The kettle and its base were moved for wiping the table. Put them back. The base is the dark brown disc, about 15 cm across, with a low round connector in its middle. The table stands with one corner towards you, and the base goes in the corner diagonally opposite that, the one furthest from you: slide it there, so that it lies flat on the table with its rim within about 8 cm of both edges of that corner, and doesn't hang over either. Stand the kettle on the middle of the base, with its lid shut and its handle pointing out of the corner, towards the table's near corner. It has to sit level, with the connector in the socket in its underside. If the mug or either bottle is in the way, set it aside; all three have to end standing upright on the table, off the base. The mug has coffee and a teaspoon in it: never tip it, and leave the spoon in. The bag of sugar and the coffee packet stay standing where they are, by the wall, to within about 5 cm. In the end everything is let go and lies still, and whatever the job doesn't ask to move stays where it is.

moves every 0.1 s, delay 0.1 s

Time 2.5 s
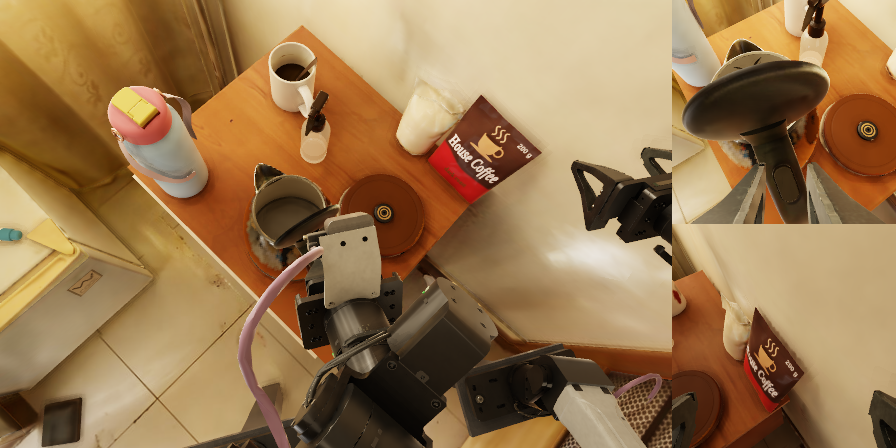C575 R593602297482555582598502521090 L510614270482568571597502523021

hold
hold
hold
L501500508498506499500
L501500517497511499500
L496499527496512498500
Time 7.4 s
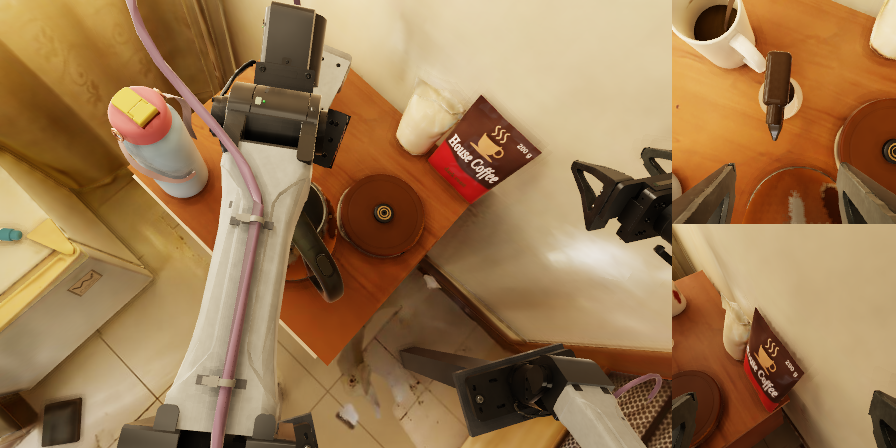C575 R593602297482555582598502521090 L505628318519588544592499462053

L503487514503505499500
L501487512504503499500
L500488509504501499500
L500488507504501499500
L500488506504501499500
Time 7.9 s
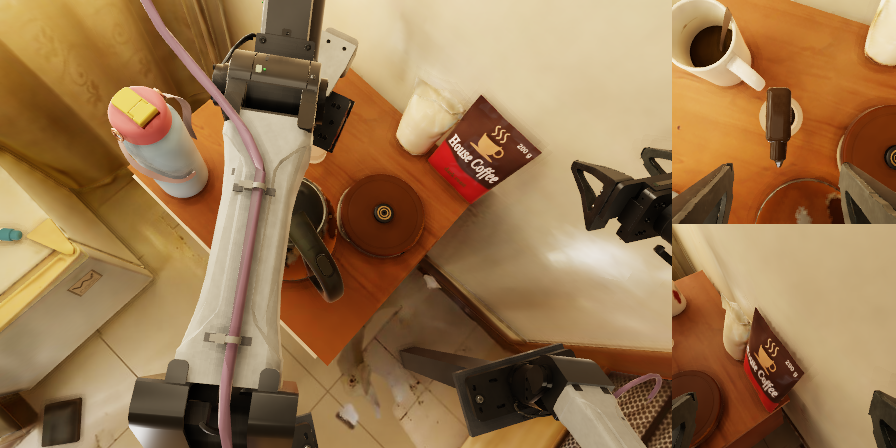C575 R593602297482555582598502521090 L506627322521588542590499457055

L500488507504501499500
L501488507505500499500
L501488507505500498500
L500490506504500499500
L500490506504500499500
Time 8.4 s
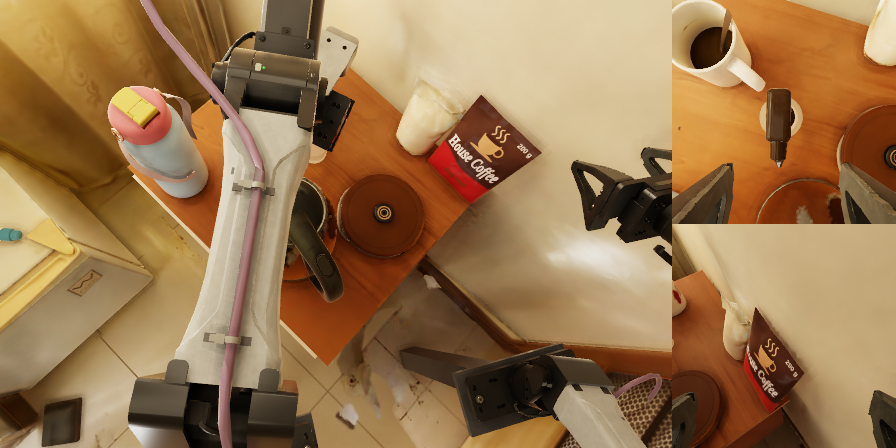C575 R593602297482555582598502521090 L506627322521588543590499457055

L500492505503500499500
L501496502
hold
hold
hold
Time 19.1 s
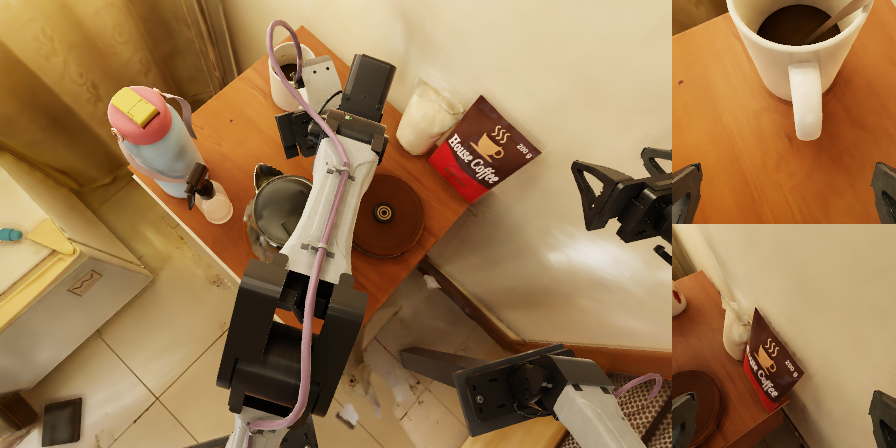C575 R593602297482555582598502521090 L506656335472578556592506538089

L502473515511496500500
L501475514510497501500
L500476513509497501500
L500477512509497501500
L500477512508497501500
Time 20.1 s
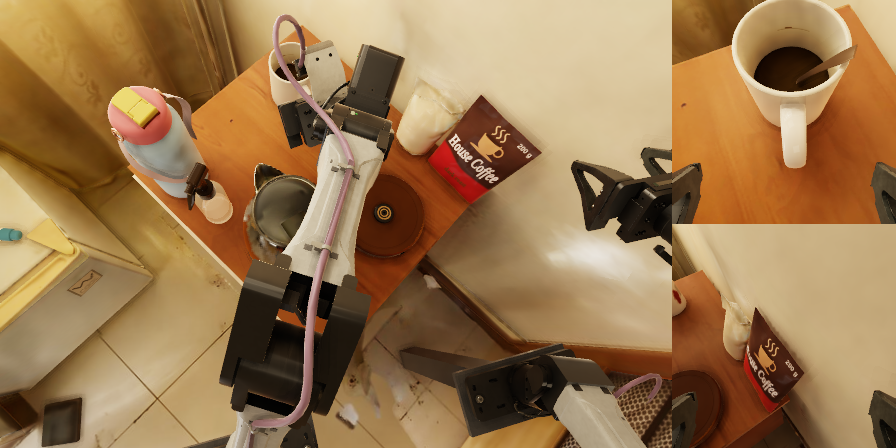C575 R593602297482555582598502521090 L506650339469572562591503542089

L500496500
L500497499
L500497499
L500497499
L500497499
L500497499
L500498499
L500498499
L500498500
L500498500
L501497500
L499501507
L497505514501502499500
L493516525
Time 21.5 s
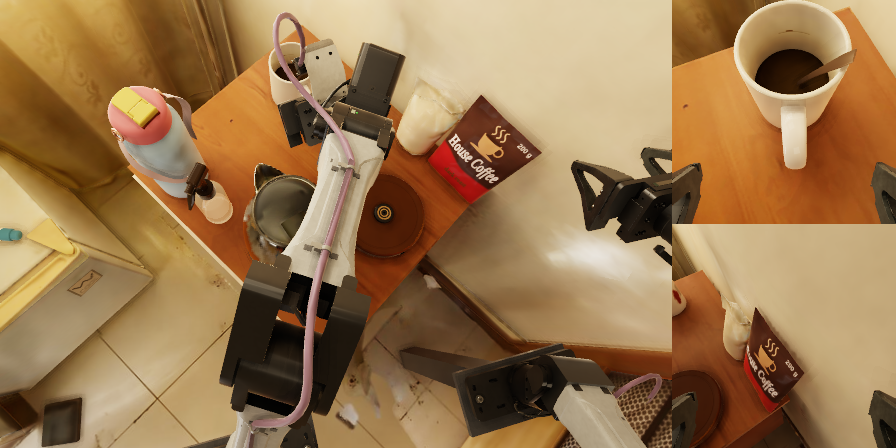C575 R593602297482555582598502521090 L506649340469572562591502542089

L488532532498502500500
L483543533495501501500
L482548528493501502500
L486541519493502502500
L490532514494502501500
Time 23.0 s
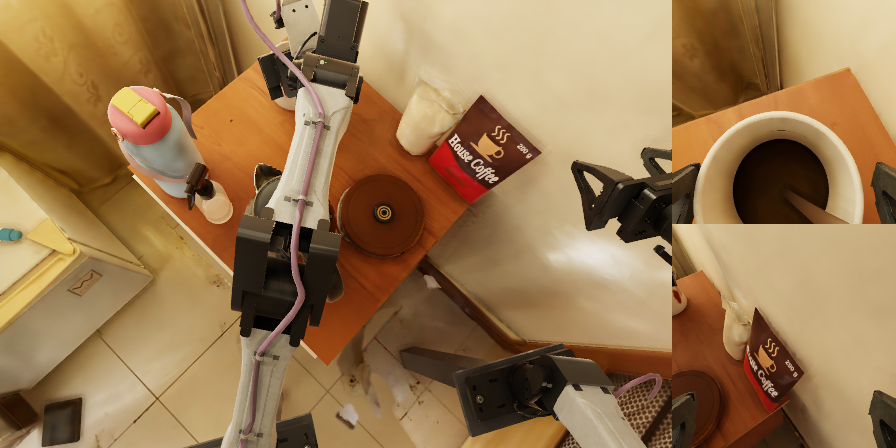C575 R593602297482555582598502521090 L498653362470570565590499543085

L498529499495501501460
L498529499495501501460
L498528499495501501460
L496523496494501501490
L495518492492501501490
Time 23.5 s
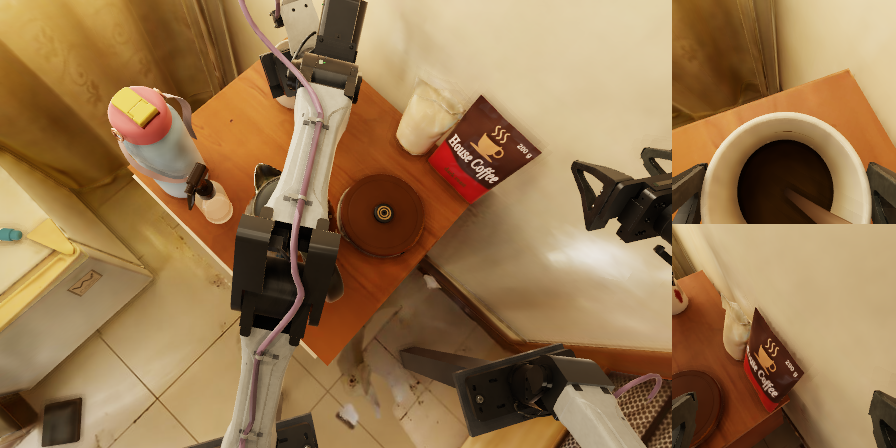C575 R593602297482555582598502521090 L498653363470569566591499542081

L494510489491501501490
L492502488491501501490
L492497489493501501490
L492492490495500501490
L493493490496499501490
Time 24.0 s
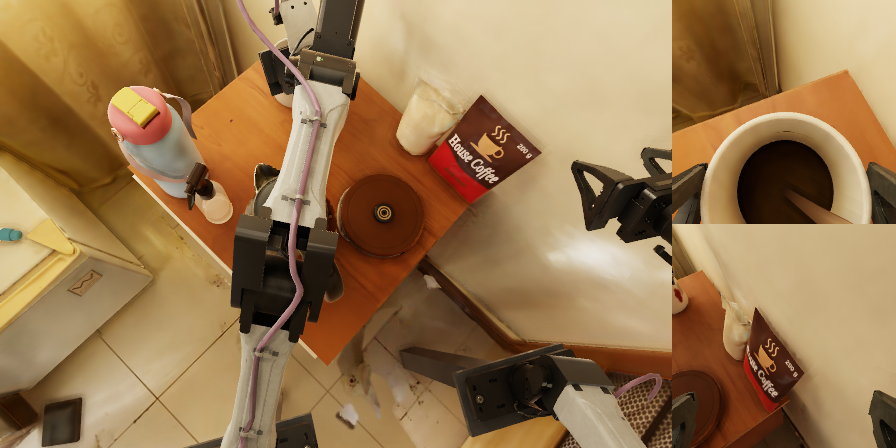C575 R593602297482555582598502521090 L498653363471570565591499541081

L493493490496499501490
L493493490496499501490
L493493490496499501490
L493493490496499501490
L493493490496499501490
L493493491496499501490
L494492492497499501490
L495493493
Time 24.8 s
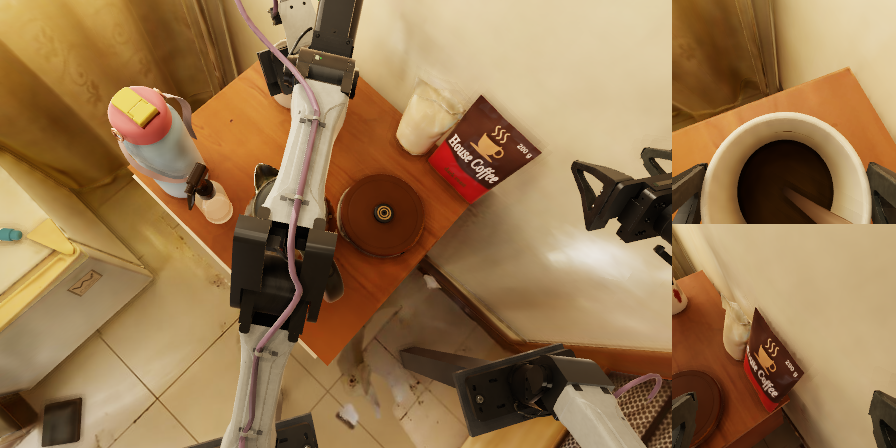C575 R593602297482555582598502521090 L497653362471571564591500541081

L496493495
L498493498
L499494500
L500495502
L500495503
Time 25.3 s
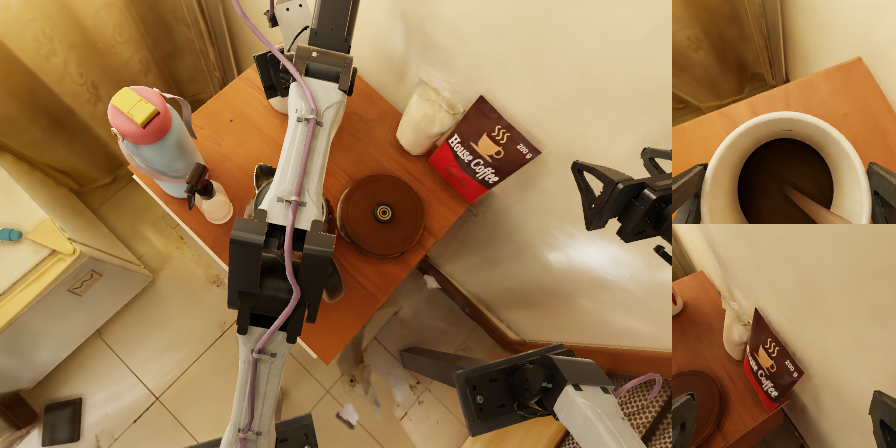C575 R593602297482555582598502521090 L496653360470574561591502542081

L500495503
L500495502
L500495502
L500495503
L500495503
L501495503
L501495503
L498489502503498501490
L496484500503497501490
L492476498505494502490
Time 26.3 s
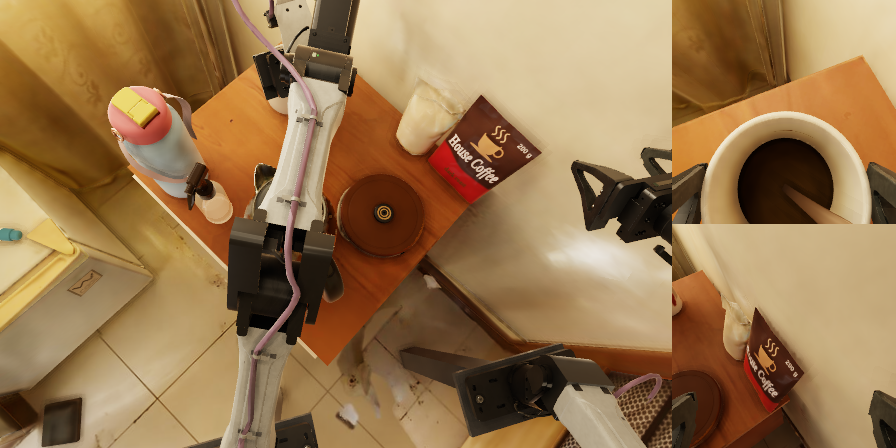C575 R593602297482555582598502521090 L496653360470574561591503542081

L490469497506492501490
L483468492507487501490
L477466489509483500490
L471468486510478499490
L466469484511475499490
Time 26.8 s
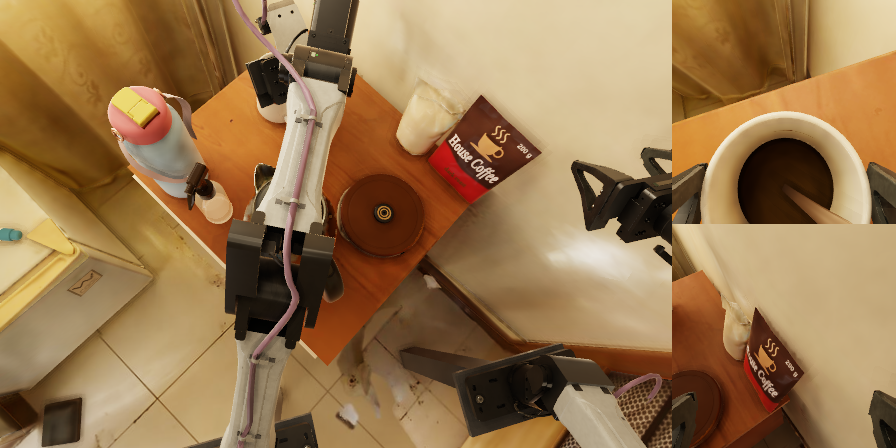C575 R593602297482555582598502521090 L491652354461574554586509550081

L464471485512474499490
L465471485512475499490
L470473488512477500490
L474474491512480500490
L480475495512484500490
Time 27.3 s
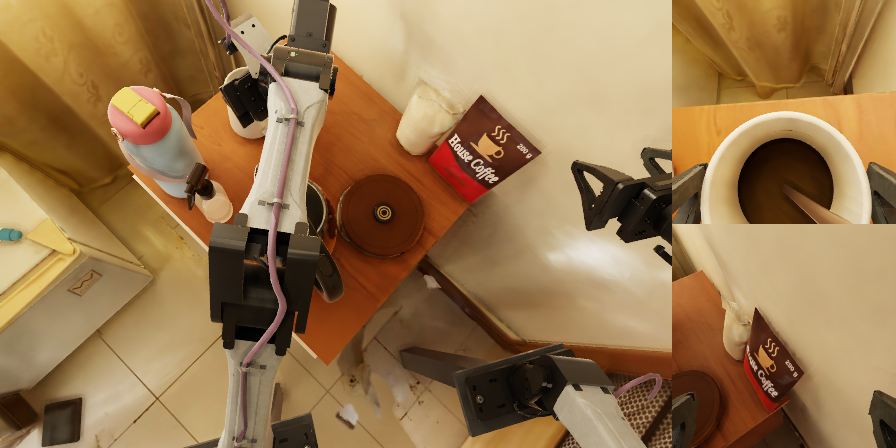C575 R593602297482555582598502521090 L478652346447573542570510571081

L484476499512488499490
L487480501512491500490
L489484502511493500490
L491488503510494500490
L492492505509495500490
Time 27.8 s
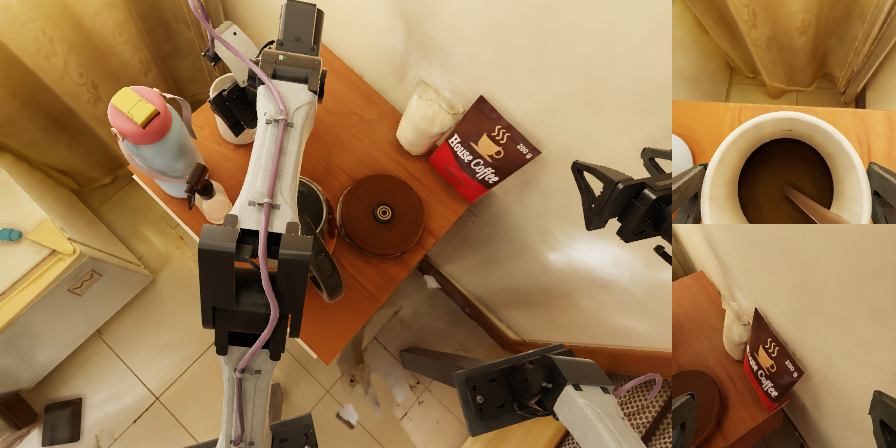C575 R593602297482555582598502521090 L473652343443572539563508578081

L493495505508496500490
L494498504507496500490
L495501503506497500490
L495504502504497500490
L496504502504497500490
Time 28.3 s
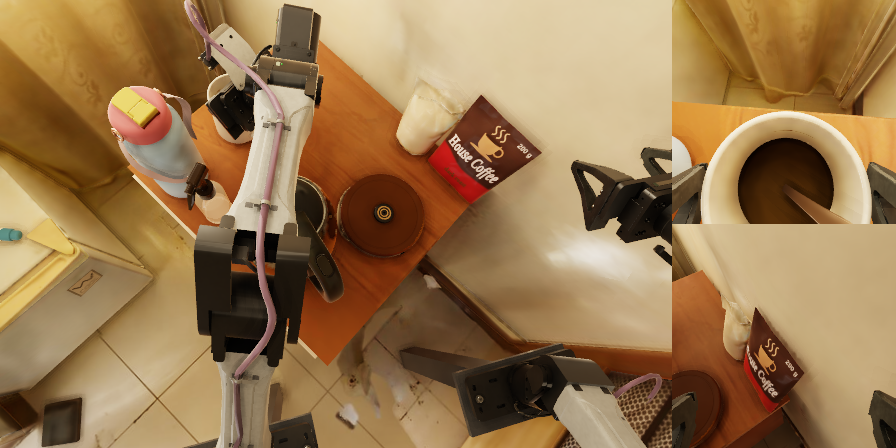C575 R593602297482555582598502521090 L472652343442571541561505579081

L496504503503498500490
L497504502503498500490
L497504502
L497504502
L497504502
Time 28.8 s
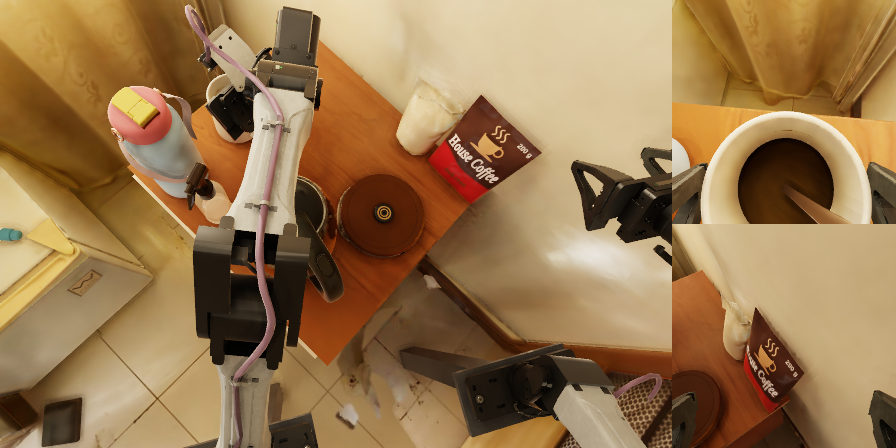C575 R593602297482555582598502521090 L472652343442570541561504579081

L497503502
L498503501
L499503501
L500503501
L500503500
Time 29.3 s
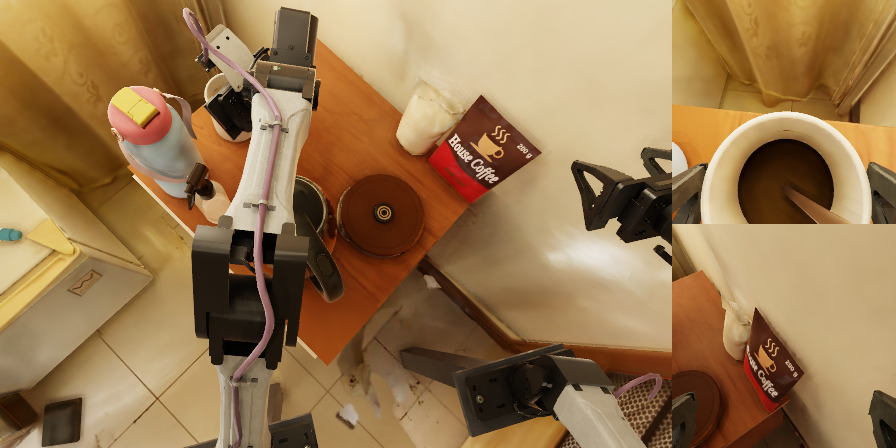C575 R593602297482555582598502521090 L471653343441569542560502580081

L501503500
L501503500
L501503500
L501503500
L500502500
L501502501
L500502500
L500502500
L500502500499500500514
L500501500499500500510
L501501500499500500509
L502502501
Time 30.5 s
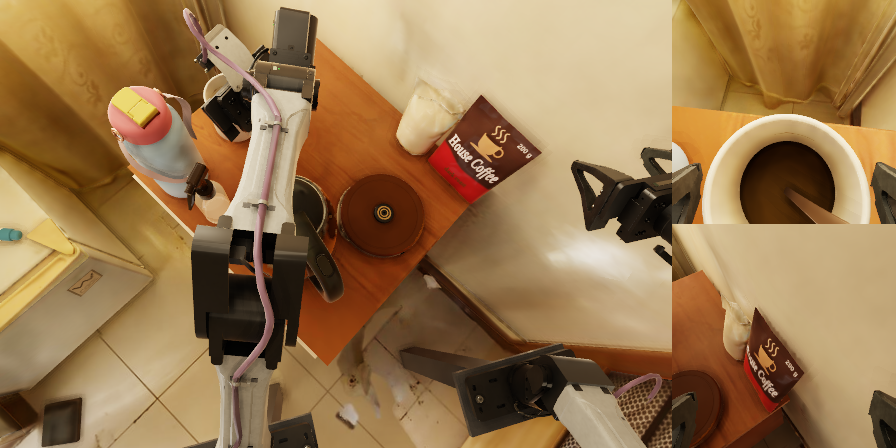C575 R593602297482555582598502521090 L470652343440569542559502581089

R501504499498502499500 L503495498497501499500
R501508497497503499500 L504488495495501499500
R498518493493505498500 L506475495495502499500
R494528490490507497500 L508466497496504499500
R485544485485507497495 L517459492497510499500
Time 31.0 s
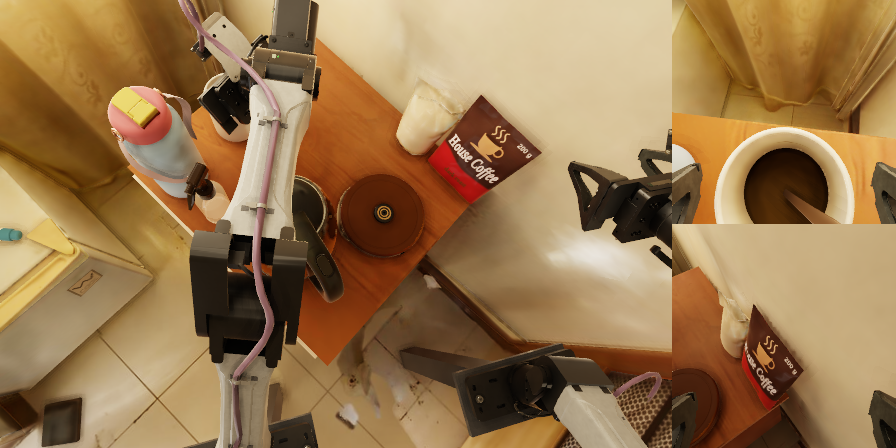C575 R592602297483556581598500520090 L470647344440568542559503581089

R480552480482508496495 L526456487497517500500
R469560476480506496493 L536446474497525500500
R463565475479505496495 L544425469501532499500
R457568474478503496493 L542416459505537498500
R454570475477502496500 L535419452507540498500
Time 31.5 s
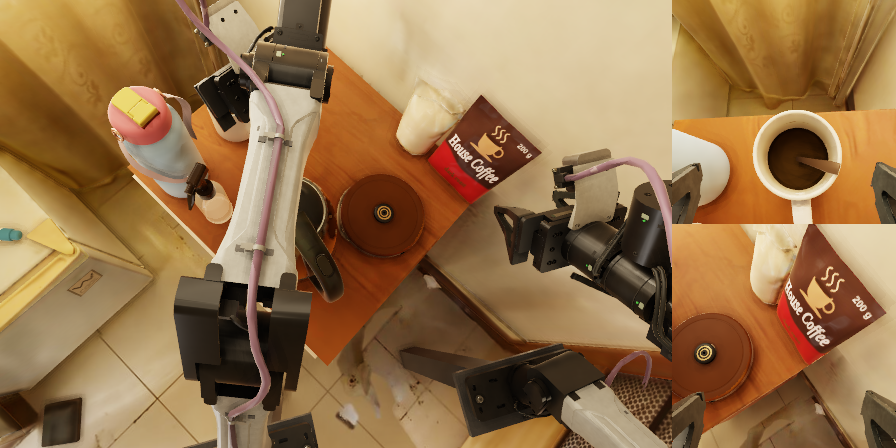C575 R574624288482574564597501526080 L476630336448570549573507568089

R453570474476501495494 L524439439505543498500
R452568474478500495500 L517453433503545498500
R458559479482499496495 L508465427502545498500
R464549483486499497500 L503469423503546498500
R473538491491499498500 L499476423505544497500
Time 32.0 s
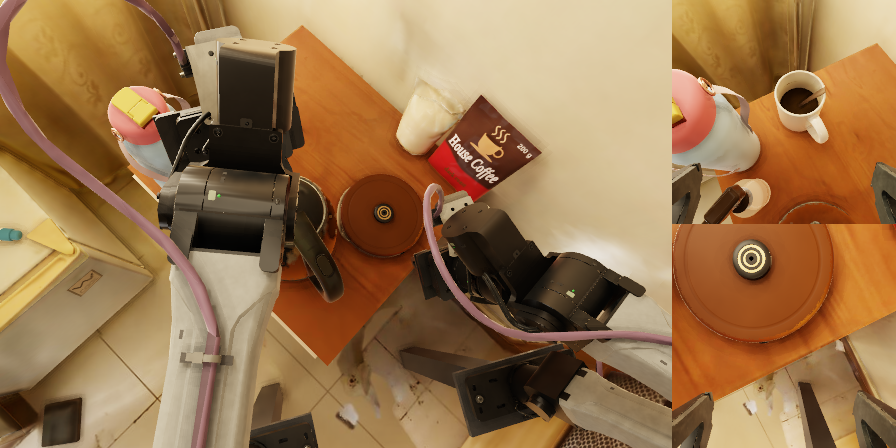C575 R554652276487593534594501534072 L478609308476569568595504530089

R479532496495499499500 L498483423505543497500
R486528501 L496493429505538497500
R490528504499500501500 L496501434504536497500
R495529504 L497504444504531497500
R497529504499500499500 L498503452505527497500
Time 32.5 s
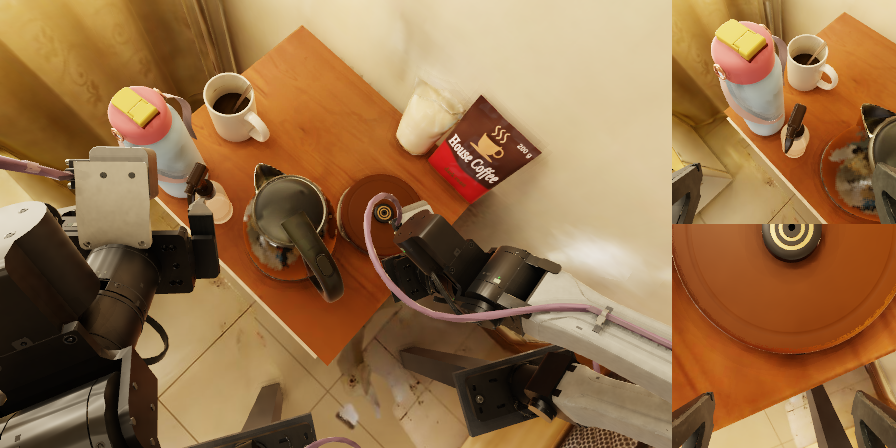C575 R547664276488595528593502536071 L464603281497566575600502503089

R503526500498500498500 L506500467505522497500
R506522497497500496500 L510498478505517497500
R507515496498500497500 L515496489505513497500
R506510497499500497500 L514494495505510497500
R506507497 L513493498505508497500
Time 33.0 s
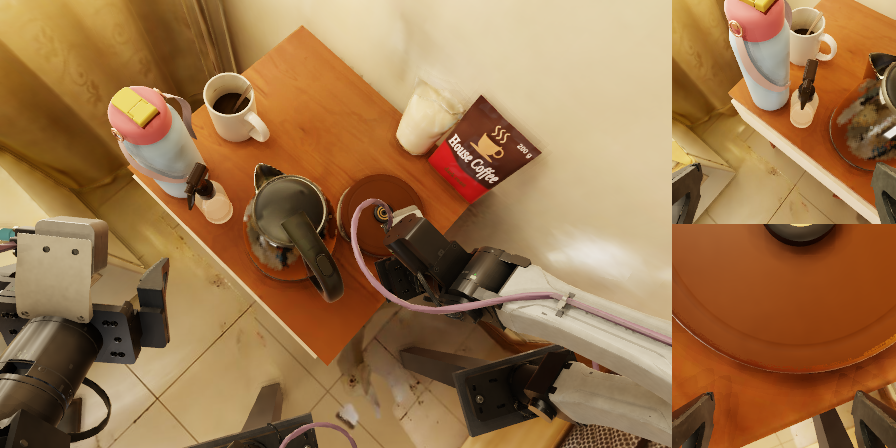C575 R546672276489596526593501536071 L456606267506567574600501491089

R506506498 L514492500505507497500
R506506497498500497500 L514492501506507497500
R507506497498500497500 L514492501506507497500
R507505497498500497500 L514492502506506497500
R506503497 L514492502505506497500
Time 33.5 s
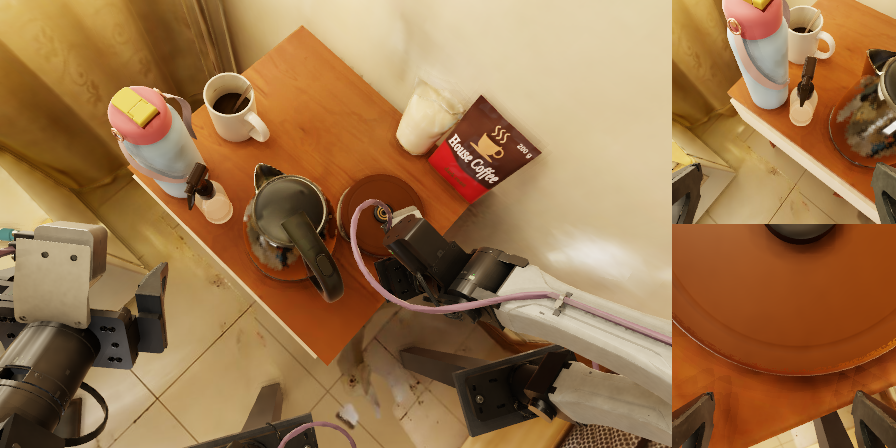C575 R547673276489596525593501536071 L456606266508567574599501489089

R504502498 L513493501505505497500
R503501499 L511494501504504498500
R503501499 L508496500503503498500
R502501499 L505499500
L502502500
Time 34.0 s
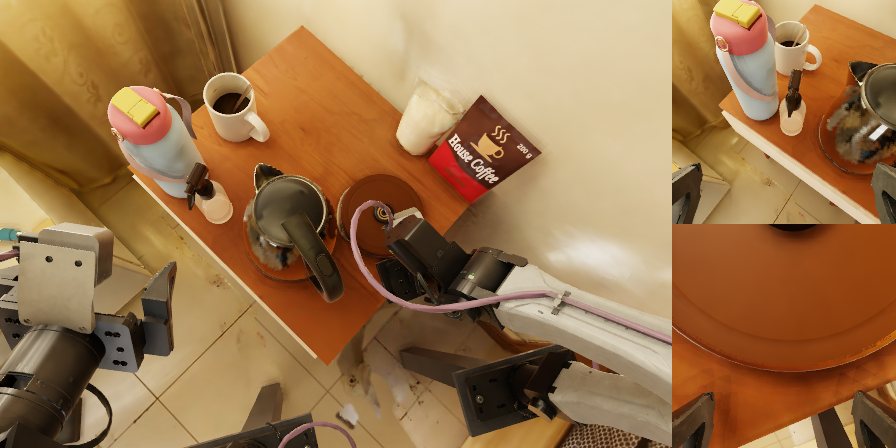C575 R548674275490597524593500536071 L459603266512563577599499485089

L500503500
hold
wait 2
R498500506
R497500511
R495500517
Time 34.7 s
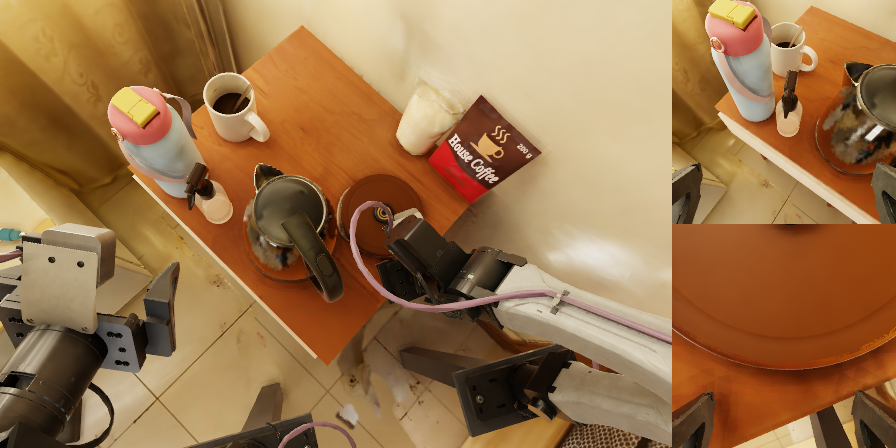C575 R548675275492597523593499536071 L459604266513562577599498484089

R491497521
R488495524503498503500
R487496525503497503500
R484496531503495504500
R482496536503494504500
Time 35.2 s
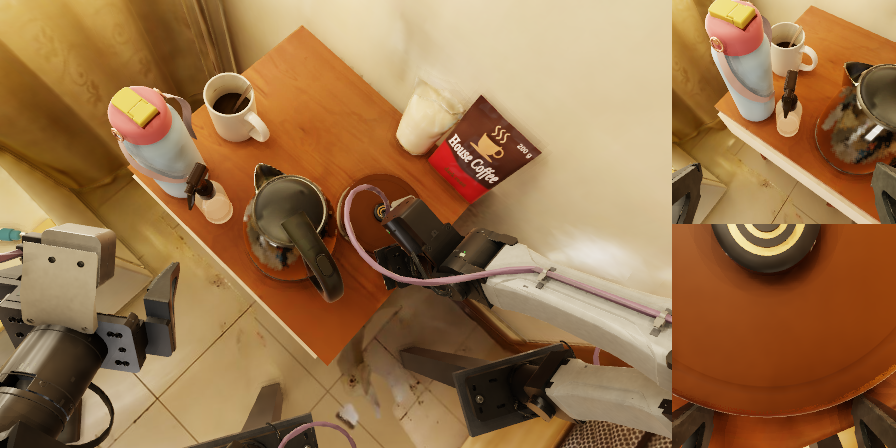C575 R548676281493597523593498537071 L459604266513562577599498484089

R481496540503493504500
R480496540503493504500
R478496540503492504500
R477496541503491504500
R475496544503490504500
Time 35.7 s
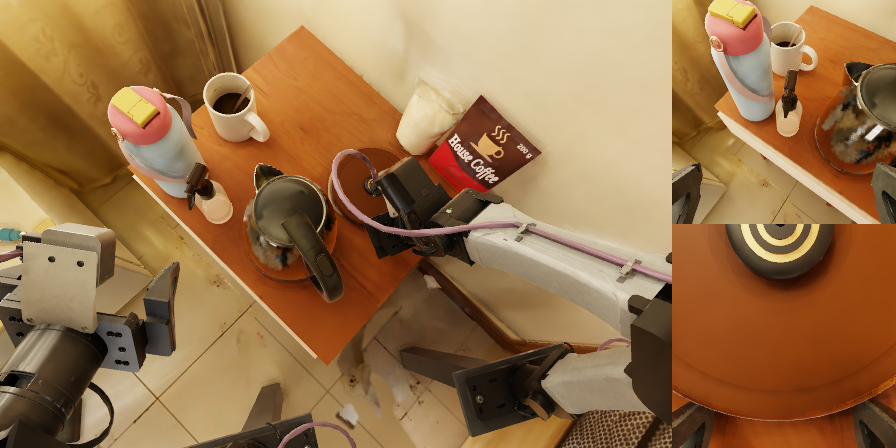C575 R543676295491597523591498542071 L459604266513562577599498484089

R475497545503490504500
R480497534502492504500
R480496532502492503500
R479497533501491503500
R480496529501493503500
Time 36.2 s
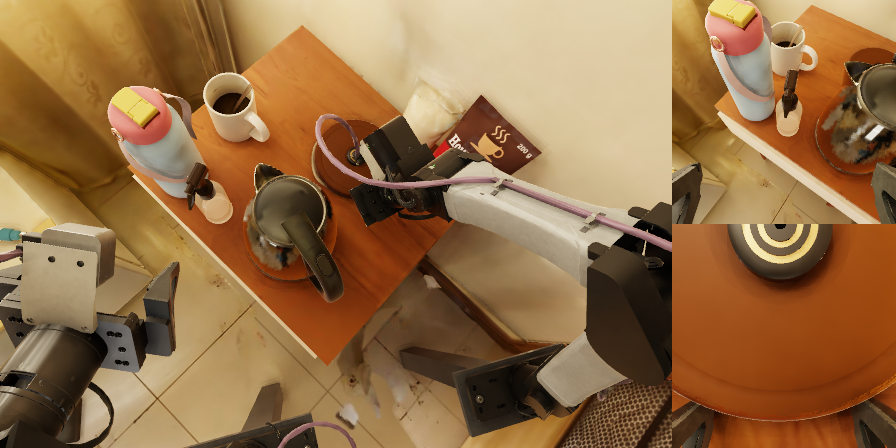C575 R537676310488596525587498550071 L459604266513563577599498484089

R479497532501493503500
R479497532501492503500
R480497528501493503500
R478497530501493504500
R478498529500492503500
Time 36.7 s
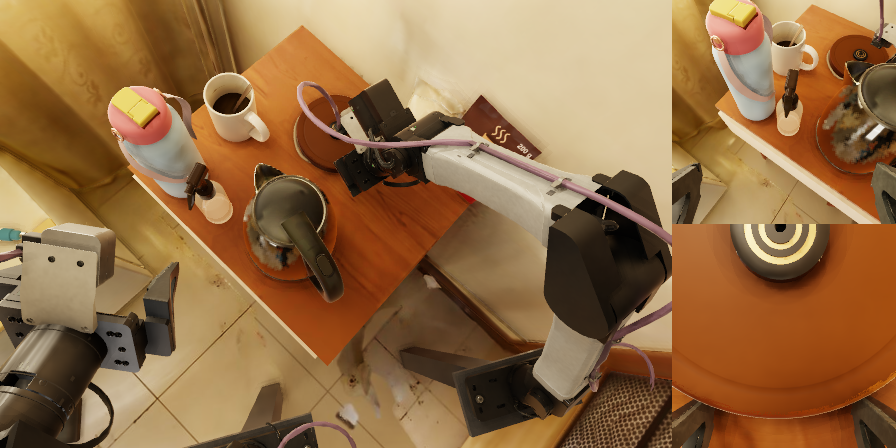C575 R530675323485595526583498556071 L459604266513563577599498484089

R480498524500494503500
R481497522500494503500
R484498518499494502500
R482499520499494503500
R484498518500495503500
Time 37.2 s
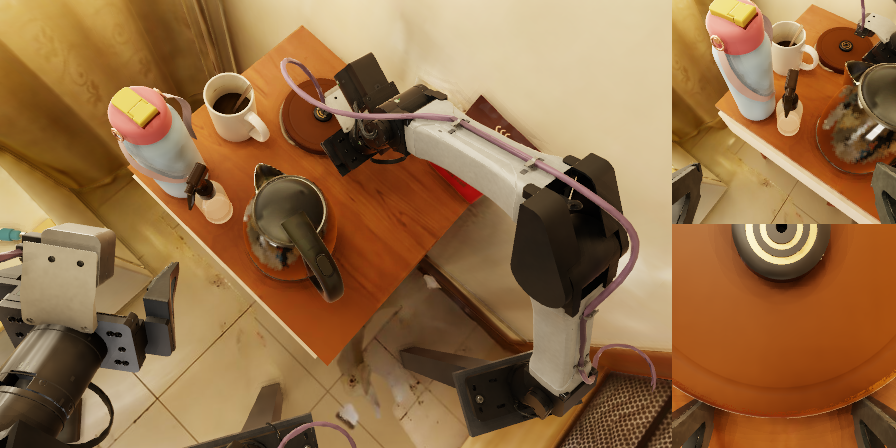C575 R524675332483595525579498562071 L459604266513563577599498484089

R487498514499496503500
R488498511499496503500
R488498510499497503500
R489499509500497503500
R490499508500497503500
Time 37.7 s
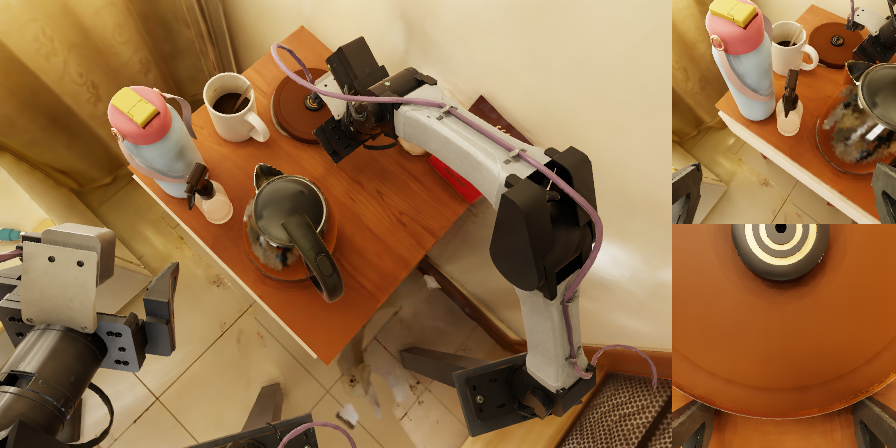C575 R521675337481595525576498565071 L459604266513563577599498484089

R490498508500497503500
R489498509500498503500
R490498508500498503500
R492498505500499503500
R494499503499499503500
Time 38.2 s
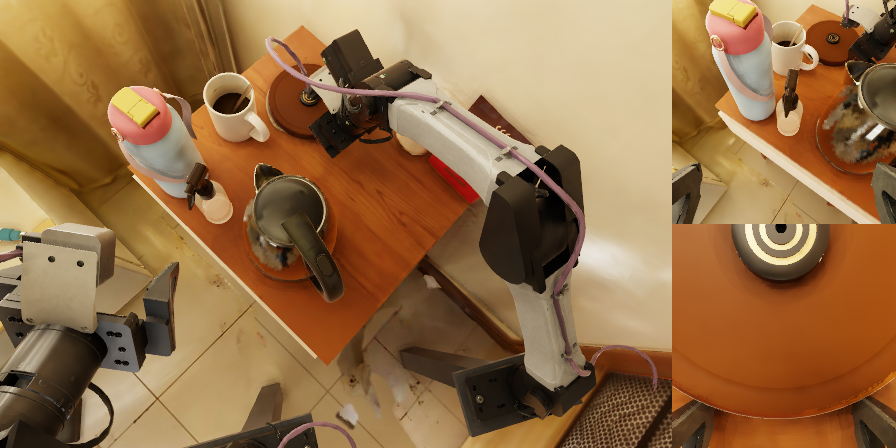C575 R519675340481595524575498566071 L459604266513563577599498484089

R494499503500499503500
R494499502500499503500
R494499502500499504500
R494499502500499503500
R495499503500499503500
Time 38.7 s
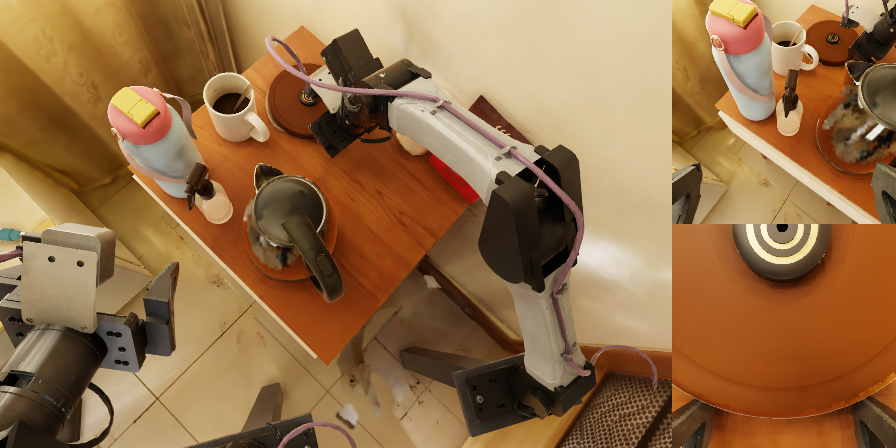C575 R519676340480595524575499566071 L459604266513563577599498484089

R496499503
R497498502
R498498502
R499498502
hold
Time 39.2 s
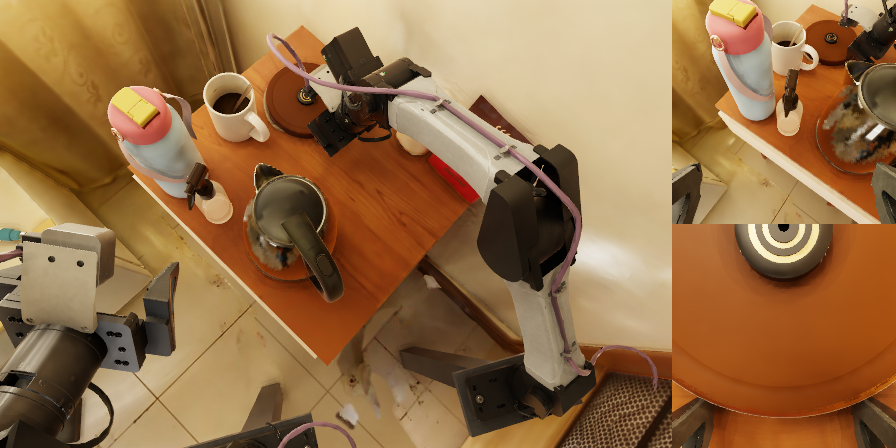C575 R518675340478595523574501567071 L459604266513563577599498484089

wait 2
R502491498
R505483494502501501500
R508466484504502503500
R512447475507504505500
R513426462511505508500
R511413457515507511500
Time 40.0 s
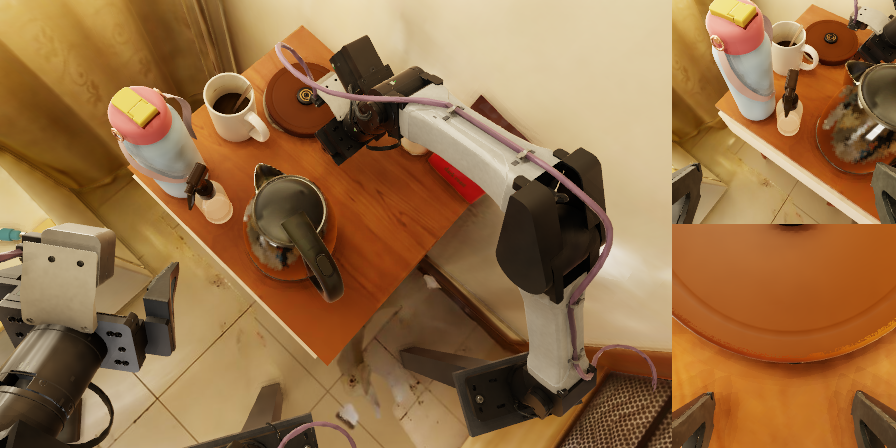C575 R522671334478595523575501566071 L459604266513563577599498484089

R514414446516508510500
R515420440515508509500
R519428437514510508500
R523433437513512507500
R523437437514514507500
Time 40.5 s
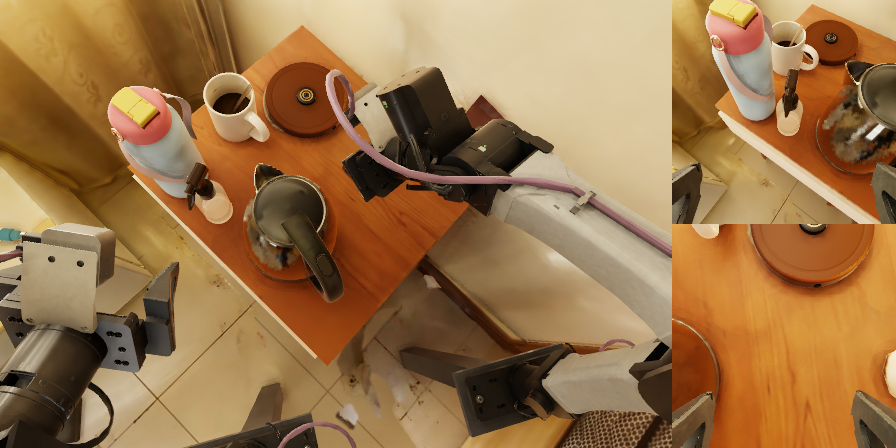C575 R526642313469587539577499563071 L459604266513563577599498484089

R523441436514516508500
R516452433516518510500
R511461433517520513500
R501482435518519517500
R496495441519519520500
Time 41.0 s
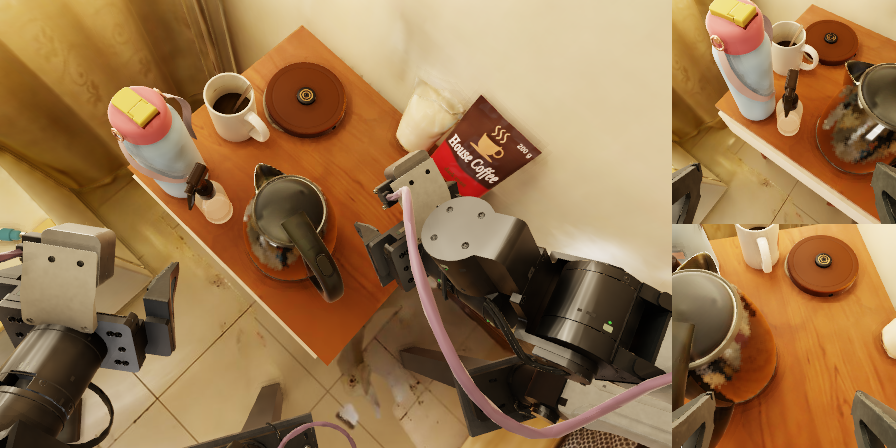C575 R526616281459569560582499557071 L459604266513563577599498484089

R494513449518516519500
R491519455517513518500
R494518467514510514500
R496516475511507509500
R500509488507505506500
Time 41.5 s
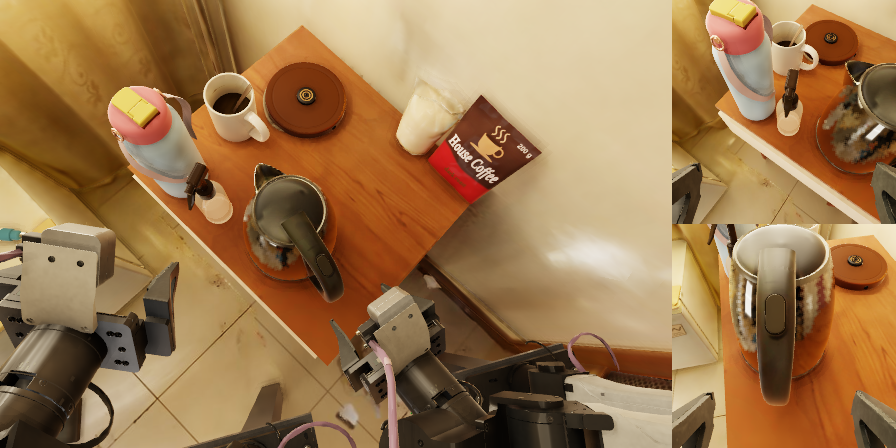C575 R519627255452553570582499557071 L459604266513563577599498484089

R504505495505504503500
R507500502504504503500
R507500502503504502500
R508500503503504501500
R508500503503504501500
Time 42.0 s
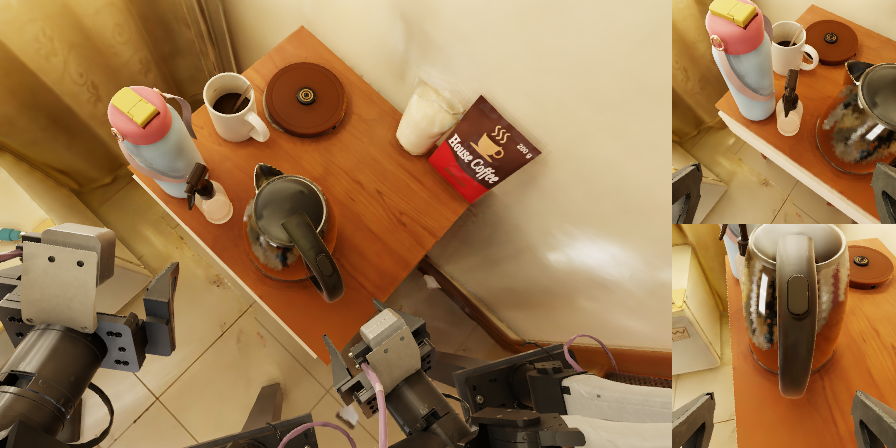C575 R518629252452550572583499556071 L459604266513563577599498484089

R508499503503503501500
R508499504503503501500
R508499503503503501500
R506497502502502502500
R503496501
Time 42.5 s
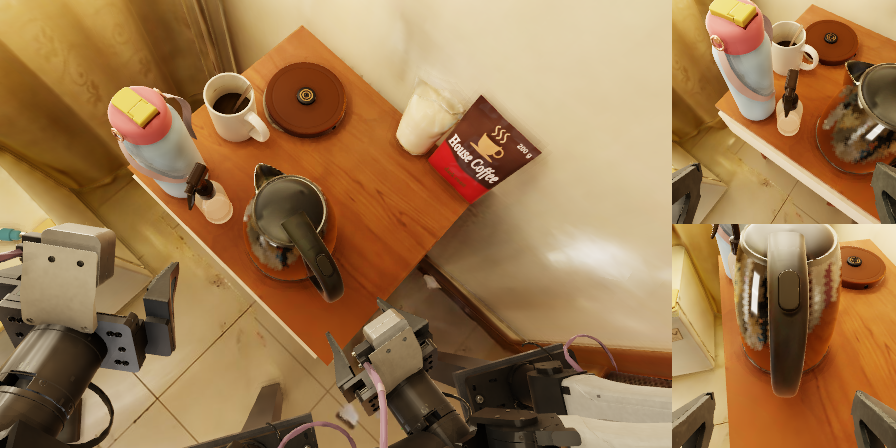C575 R519630252453549573584498555071 L459604266513563577599498484089

R502497501
hold
hold
hold
R487501503499498503500
R476501507499495507500
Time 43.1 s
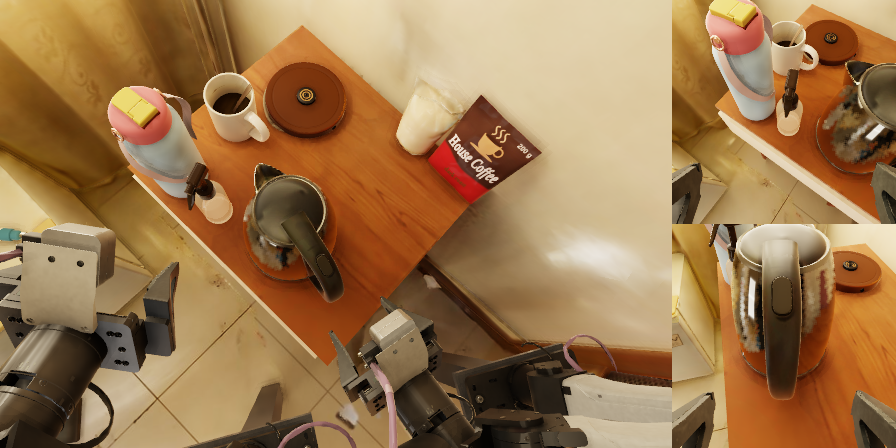C575 R520628252453547575584499554071 L459604266513563577599498484089

R468511518500495506493
R464523528500495504493
R468530530500496500494
R473530528500496499500
R482523521499497498500
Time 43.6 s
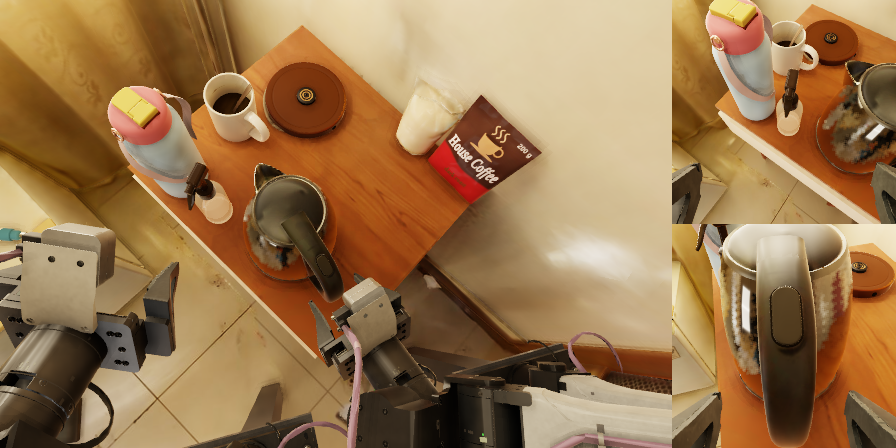C575 R513637263453546576585501552063 L459604266513563577599498484089

R489520517499498497500
R492512509499498497500
R493508503499497498500
R494505499499497499500
R494504499499497499500
